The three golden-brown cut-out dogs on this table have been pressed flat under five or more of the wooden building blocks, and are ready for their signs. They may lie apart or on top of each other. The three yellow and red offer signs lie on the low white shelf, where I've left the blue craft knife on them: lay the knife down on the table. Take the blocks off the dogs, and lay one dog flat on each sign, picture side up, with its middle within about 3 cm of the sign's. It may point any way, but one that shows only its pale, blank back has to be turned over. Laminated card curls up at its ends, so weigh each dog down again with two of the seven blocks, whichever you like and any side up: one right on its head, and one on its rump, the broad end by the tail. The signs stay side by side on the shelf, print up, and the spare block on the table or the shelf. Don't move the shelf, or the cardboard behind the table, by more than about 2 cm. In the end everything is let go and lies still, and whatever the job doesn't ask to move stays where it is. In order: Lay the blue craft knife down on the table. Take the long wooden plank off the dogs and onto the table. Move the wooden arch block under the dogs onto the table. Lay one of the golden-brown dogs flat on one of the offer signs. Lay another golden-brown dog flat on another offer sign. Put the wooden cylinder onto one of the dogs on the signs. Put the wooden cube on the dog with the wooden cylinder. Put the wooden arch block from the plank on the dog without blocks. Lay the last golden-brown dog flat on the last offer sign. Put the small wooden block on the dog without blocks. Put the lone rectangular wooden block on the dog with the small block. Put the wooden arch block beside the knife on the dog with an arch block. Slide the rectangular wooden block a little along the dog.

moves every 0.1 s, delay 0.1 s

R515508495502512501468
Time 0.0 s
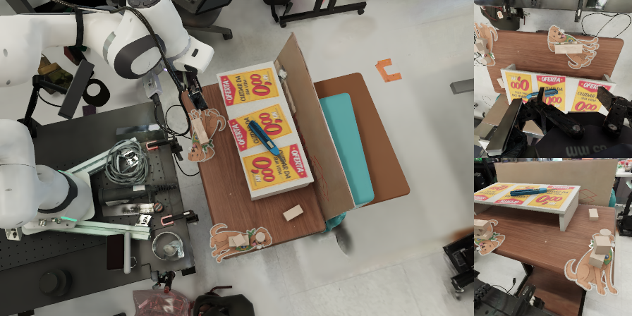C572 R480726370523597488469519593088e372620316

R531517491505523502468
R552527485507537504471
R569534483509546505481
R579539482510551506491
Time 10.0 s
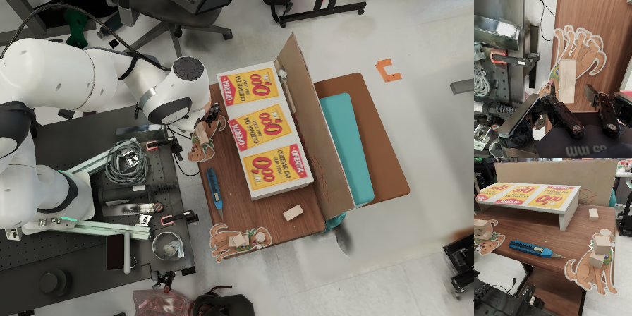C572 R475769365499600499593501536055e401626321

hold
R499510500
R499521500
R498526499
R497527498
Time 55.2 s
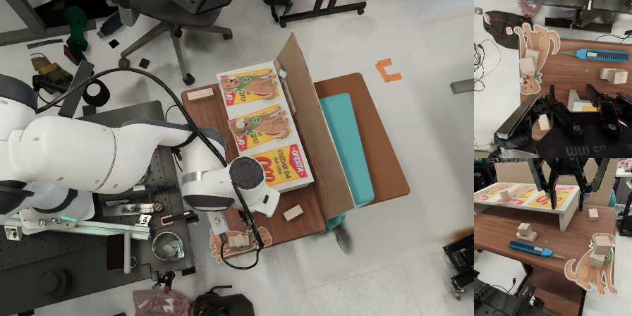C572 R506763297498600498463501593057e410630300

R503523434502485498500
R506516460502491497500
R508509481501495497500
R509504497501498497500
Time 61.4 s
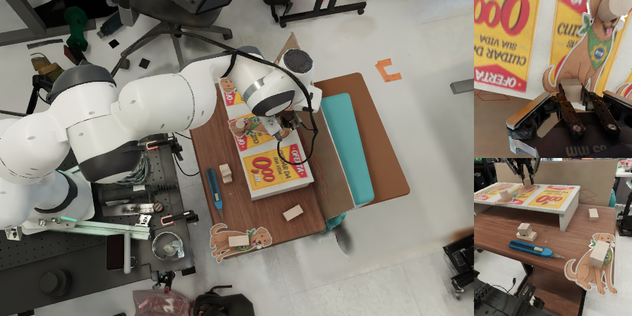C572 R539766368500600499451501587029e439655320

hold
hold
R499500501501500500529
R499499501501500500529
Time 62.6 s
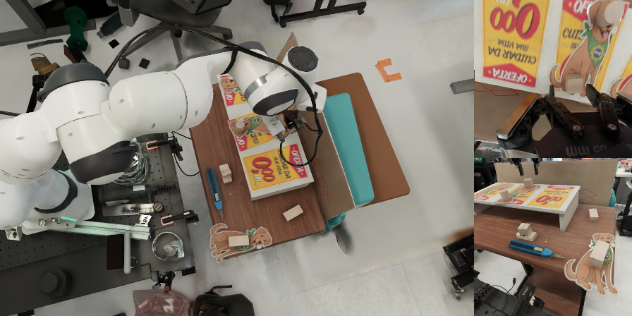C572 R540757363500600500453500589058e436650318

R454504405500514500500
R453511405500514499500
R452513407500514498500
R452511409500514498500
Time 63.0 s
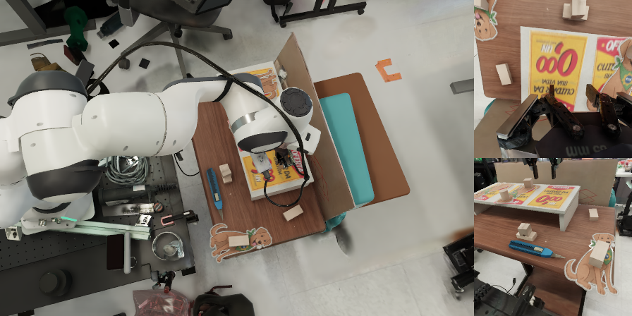C572 R532757335498600500466499594058e428641308

R452509411500514498500
R453508412500515498500
R455508413500515498500
R456508413499515497500
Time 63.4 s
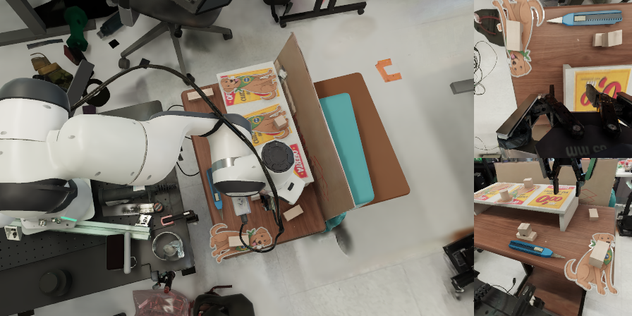C572 R521762308498600500480499598058e420636302

R458516418499513497500
R460524422500512497500
R469534448500509498500
R478541470500505498500
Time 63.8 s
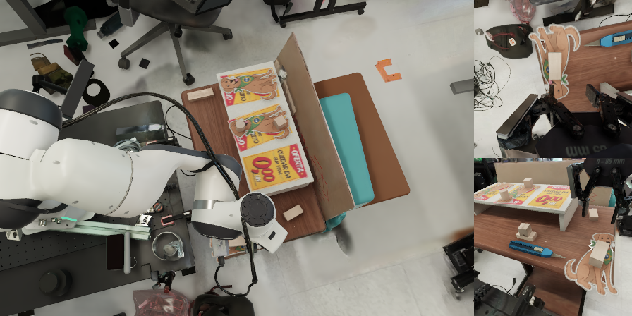C572 R511768282498600500493500600058e417634296

R488532491500502498500
R494521500
R496509501
R497501499
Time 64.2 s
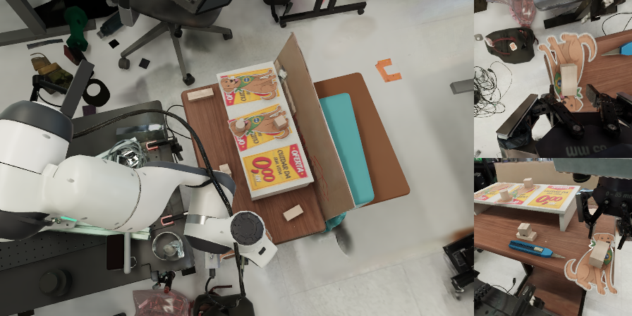C572 R507777277498600501496499600058e419636293

R496499499
R495498499
R495498499
R496497498
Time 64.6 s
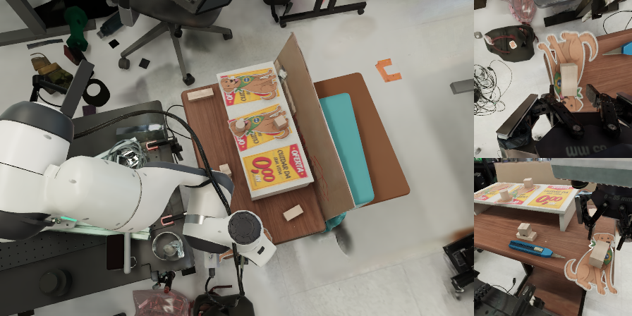C572 R507777277500600500495500600058e419637293

R497497498
R498497498
R499499498
hold
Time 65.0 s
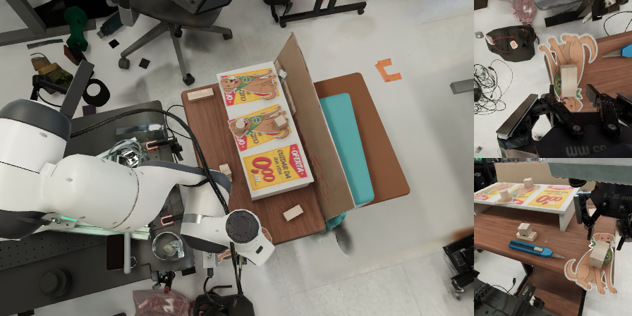C572 R507777277500600500495500600058e418636293

hold
hold
hold
hold
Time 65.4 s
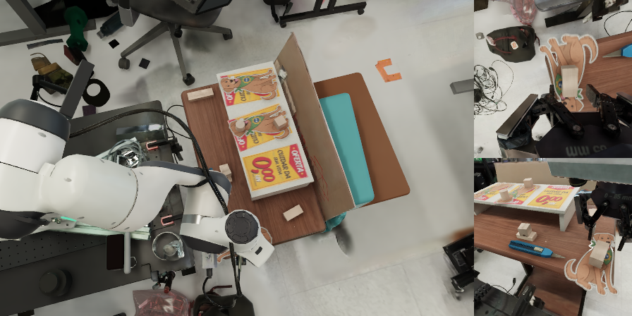C572 R506776277500600499496501600058e418636293

R501509502501499500500
R501517503501498500500
R501525504501496500500
R502530504501495500500
R503530503501495500500
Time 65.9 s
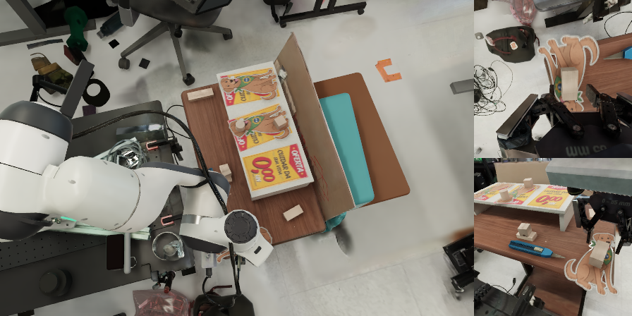C572 R505779277500600500495500600058e419637293

R504526502500496500500
R505518501
R506511500
R507507499
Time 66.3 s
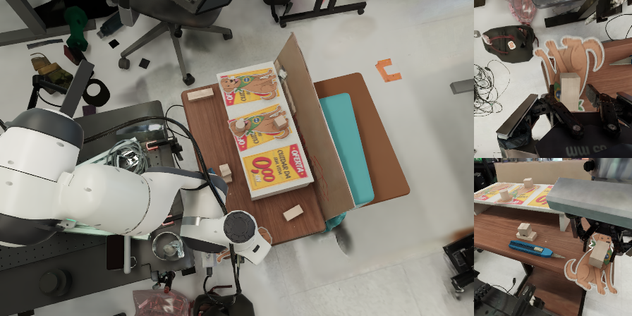C572 R505786278499600500492500600058e422640291

R507504499
R507504499500499500460
R506503500500499500460
R504503500501499500460
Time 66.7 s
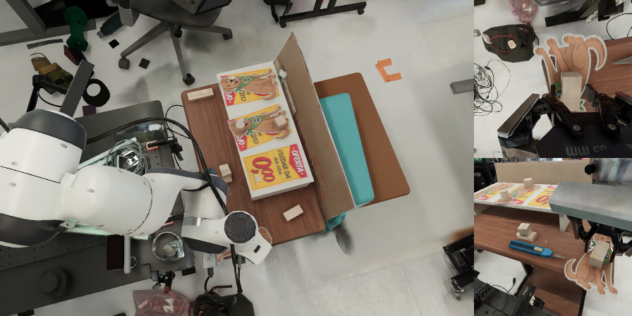C572 R506787278500600499492500600050e423640291

R502502500501499500460
R500484500501499500466
R499468500501500500471
R498441503501500500471
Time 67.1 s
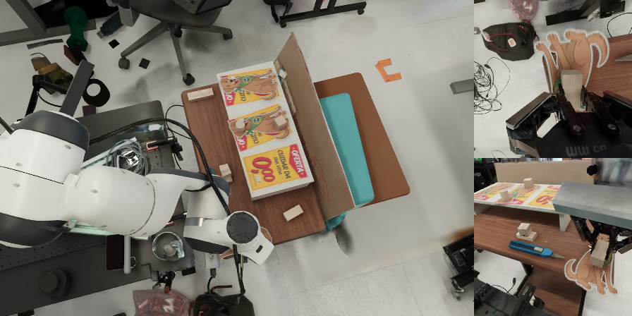C572 R507786277501600499491501600030e423640292

R495418505501501501471
R496414529
R496421551
R498447575
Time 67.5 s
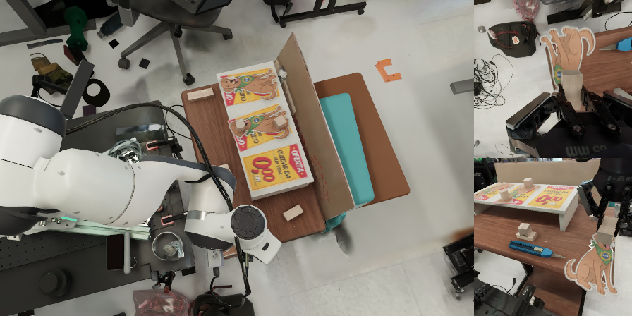C572 R511768279501600499491501600030e416634296

R500470589
R501487595501502502490
R503495593501503503490
R505496589501503503490
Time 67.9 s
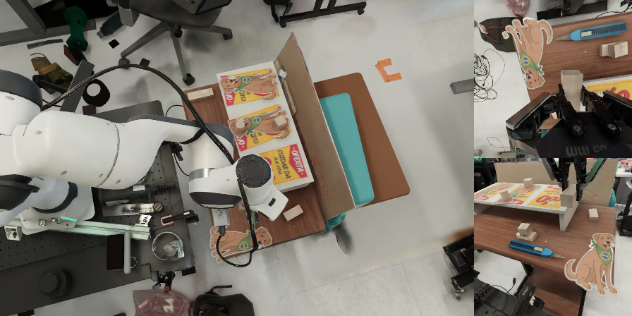C572 R514758306502600500488501599030e412630304

R509496586500504502490
R512496585499504502490
R514497585499503502490
R515497586499503502490
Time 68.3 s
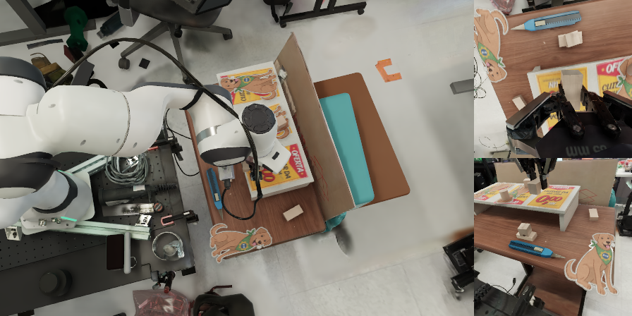C572 R517757334502600501489500599030e415632310

R516497586499503502490
R516498586499503503490
R517498587499503503490
R518498588499504502490
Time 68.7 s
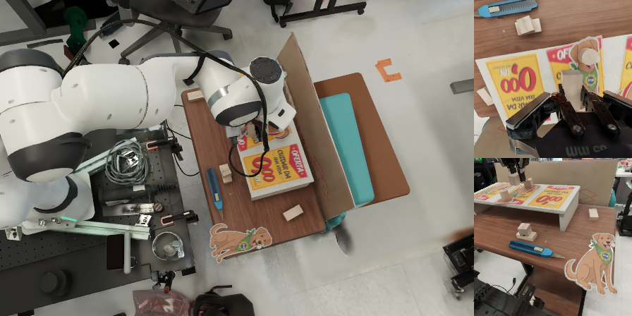C572 R521756361502600501488500599030e422637317

R520498588499504502490
R520500588499504502490
R521503588499503502490
R518515567499503502490
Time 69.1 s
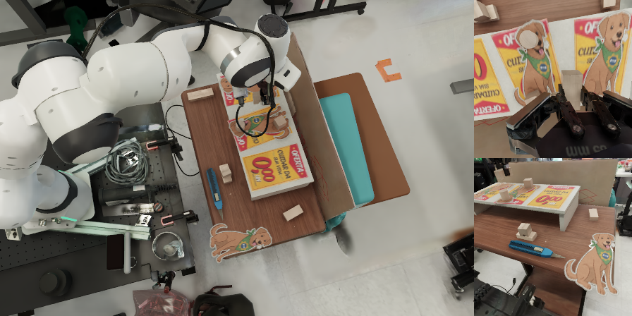C572 R526755388502600500488500599030e430647327

R515526547499504502490
R512527522499504502490
R510522506499504502490
R508512499499504501490
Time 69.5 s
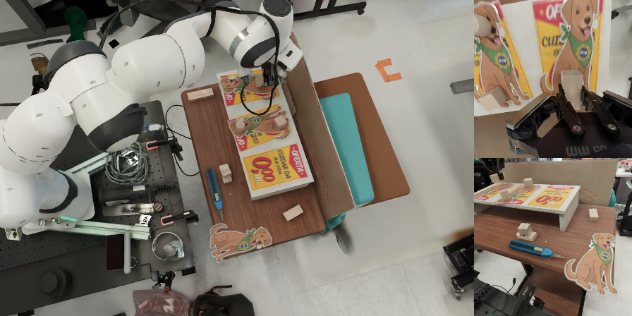C572 R529763404500600501488499599030e437658335

R505505498499503500490
R503500499499503500490
R501499500
R501498500
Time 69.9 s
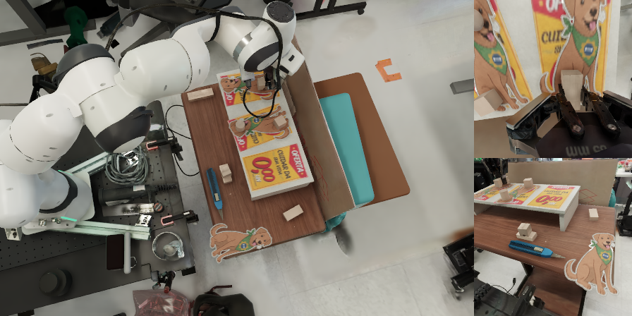C572 R530767403500600500489500599030e439661336

R501497500
R501497500
R501497500
R500497500
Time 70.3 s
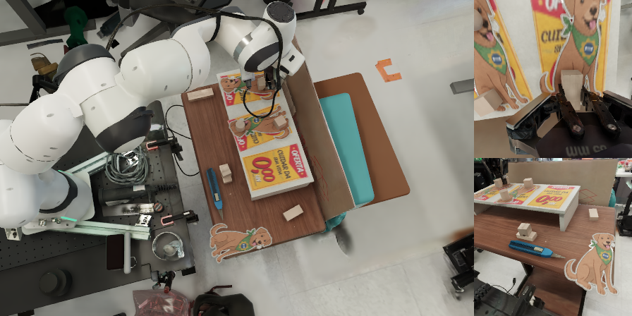C572 R531767403500600500490500599030e439661336

R499498500
R499498499
R498499499
hold
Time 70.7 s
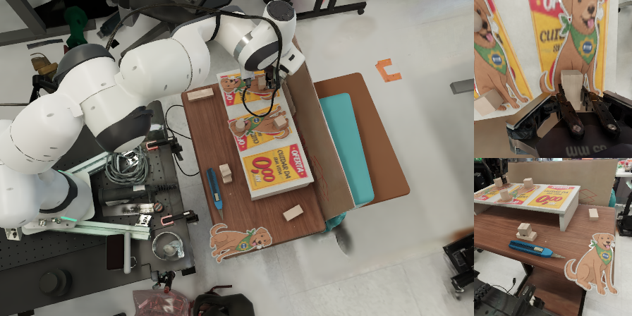C572 R531766404500600500491500600030e439661336

hold
hold
hold
hold
R500499500500500500529
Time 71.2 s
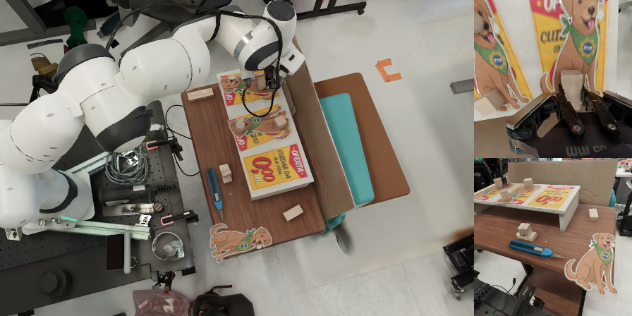C572 R531766403500600500492500600030e439661336

R500499500500500500529
R500498500500500500529
R499498500500500500520
R499482498500500500511
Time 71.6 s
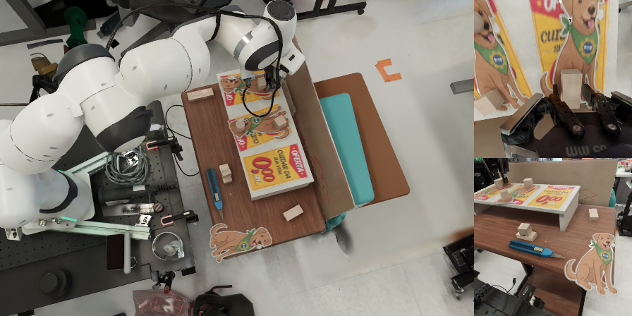C572 R531766403500600500492500600052e439661336

R498466496
R494459470500500500530
R488458444501500500530
R481474417501500501527
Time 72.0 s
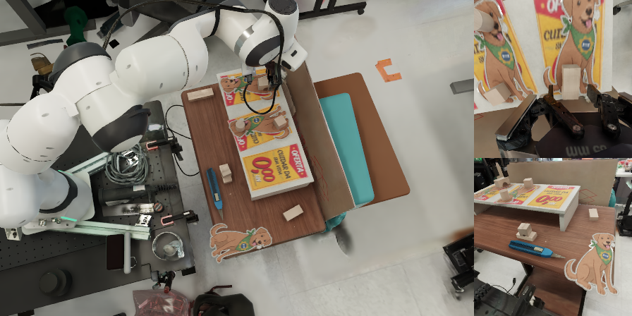C572 R532759401501600499493501600066e437658334

R474491400502500502518
R469503396503499502509
R466510397503499501500
R464510400503499500500
